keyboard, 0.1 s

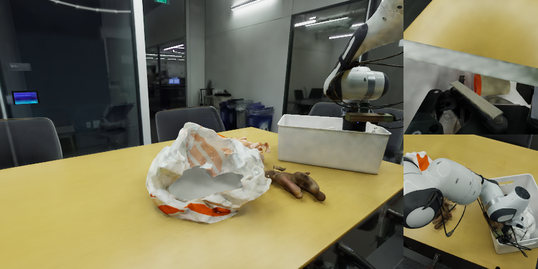R 577 312 788, -5 98 -21, -97 0 23, 76. Camera 351, 0 26 97, 100 0 0

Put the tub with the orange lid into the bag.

> x40
